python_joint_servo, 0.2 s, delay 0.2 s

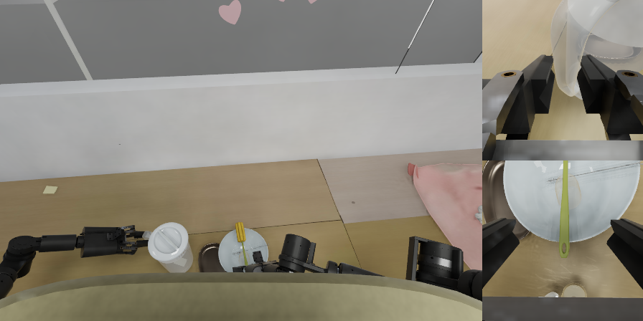R joints -66 90 18 -76 8 65 62, 376 -35 137, 34 21 -92, 20 -97 -15, 76. L joints -92 -75 79 -57 107 -72 -70, 465 352 177, 30 -73 -61, -92 -39 1, 21. Torso joints 409. Base. Camera 117 -1 1008, 66 0 -75, 0 -100 0
right.servo_j([-1.157, 1.568, 0.311, -1.322, 0.135, 1.137, 1.082])
right.gripper.move(0.076)
left.servo_j([-1.599, -1.300, 1.374, -0.986, 1.863, -1.251, -1.213])
left.gripper.move(0.021)
torso.move(0.409)
base.move(0.000, 0.000, 0.000)

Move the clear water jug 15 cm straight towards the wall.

right.gripper.move(0.077)
left.servo_j([-1.659, -1.303, 1.387, -0.913, 1.866, -1.230, -1.205])
left.gripper.move(0.000)
